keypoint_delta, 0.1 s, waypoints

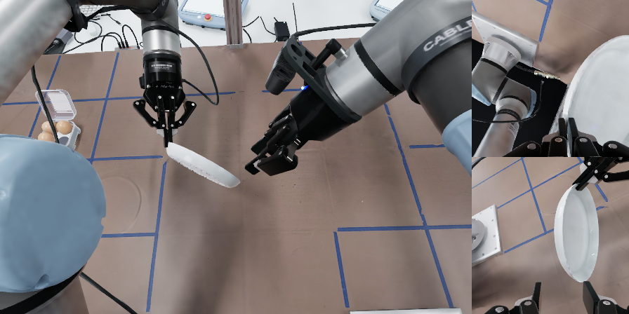R 14 380 171, -61 78 -15, 25 37 90, 45. L -166 447 243, 3 45 -89, 89 38 23, 5. Camera 694, -5 91 42, 100 5 0

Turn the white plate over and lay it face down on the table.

R488508501496491488485493499 L525505484491483491500485495
